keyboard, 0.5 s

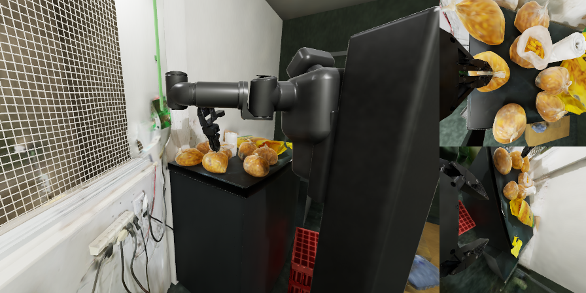R 726 161 1070, -47 57 68, 82 -1 57, 103. L -20 288 1062, 21 94 27, 79 0 -61, 10. Camera 416, 0 25 97, 100 0 0

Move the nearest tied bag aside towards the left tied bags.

L> r18 z37
